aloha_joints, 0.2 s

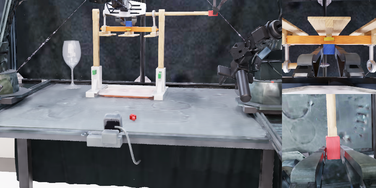R joints -64 -25 8 18 95 -57, 203 -293 330, 3 34 -94, 100 -7 0, 19. L joints 3 17 -8 -116 -84 84, 212 30 285, 89 -2 -45, 3 100 0, 24. Camera -1398 -212 321, 97 12 -19, 12 -99 1
[0.051, 0.292, -0.139, -2.029, -1.458, 1.474, 0.46, -1.124, -0.430, 0.147, 0.316, 1.650, -0.993, 0.37]

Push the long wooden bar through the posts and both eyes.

[0.051, 0.292, -0.139, -2.029, -1.458, 1.474, 0.00, -1.097, -0.420, 0.137, 0.314, 1.638, -0.977, 0.00]
